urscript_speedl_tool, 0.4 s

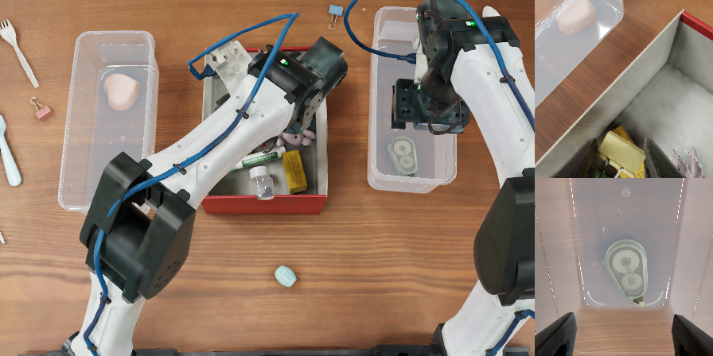R 233 786 340, 1 100 2, 100 -1 -8, 57. L -61 777 369, -50 76 41, 73 12 67, 28. Camera 906, 0 95 31, 100 0 0

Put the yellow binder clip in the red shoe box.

speedl(in_tool([0.000, 0.002, 0.088, -0.01, 0.00, 0.01]), a=5) # right
rq_move(99) # right
speedl(in_tool([-0.037, 0.003, 0.041, 0.00, 0.00, 0.01]), a=5) # left
rq_move(255) # left
